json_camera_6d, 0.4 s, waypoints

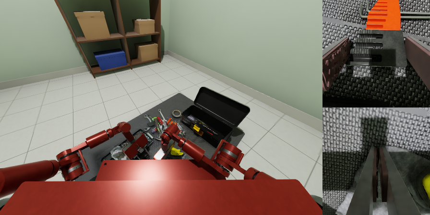R 24 364 734, 1 69 73, 64 -56 52, 2. L -113 367 728, 45 83 32, -62 55 -56, 59. Base. Camera 794, 0 -71 -71
{"right": {"position": [0.024, 0.364, 0.734], "rotation": [-0.767, -0.458, 0.449, 0.642, -0.562, 0.522], "gripper": 0.002}, "left": {"position": [-0.113, 0.367, 0.728], "rotation": [0.641, -0.050, -0.766, -0.622, 0.552, -0.556], "gripper": 0.059}, "base": [0.000, 0.000, 0.000]}

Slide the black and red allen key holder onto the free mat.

{"right": {"position": [0.024, 0.364, 0.734], "rotation": [-0.767, -0.459, 0.449, 0.642, -0.560, 0.523], "gripper": 0.000}, "left": {"position": [-0.113, 0.367, 0.728], "rotation": [0.640, -0.049, -0.766, -0.622, 0.552, -0.555], "gripper": 0.019}, "base": [0.000, 0.000, 0.000]}
